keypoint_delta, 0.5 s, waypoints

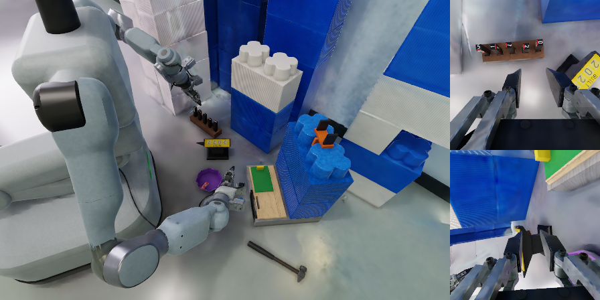R 35 879 573, 24 36 90, -4 93 -36, 26. L -141 747 896, 27 93 25, 68 0 -73, 33. Camera 1022, 0 79 62, 100 0 0

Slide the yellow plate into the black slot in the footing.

R483529603412416506415414539 L500500500503500497497500503
